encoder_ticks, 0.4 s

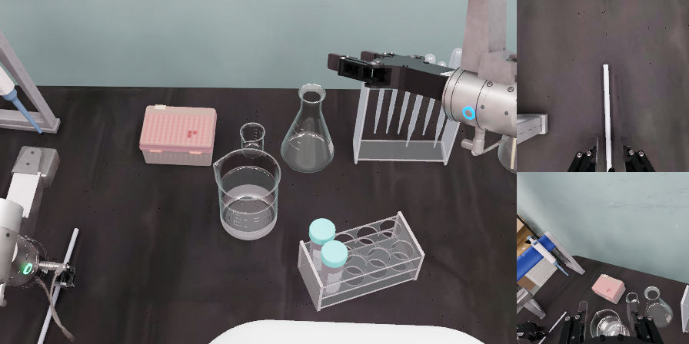R joints 54 39 -39 -99 97 47 -20, 578 -51 342, 62 69 -36, 55 -72 -42, 51. L joints -41 66 57 -100 -110 53 43, 454 338 31, 34 -4 -94, -8 -100 1, 31. Camera -50 41 951, 61 2 -80, 3 -100 0
2664,2491,1607,919,3152,2583,1824,51,1580,2802,2701,915,796,2647,2534,31

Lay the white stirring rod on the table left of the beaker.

2664,2491,1607,919,3152,2583,1824,51,1510,2847,2696,841,648,2675,2643,50
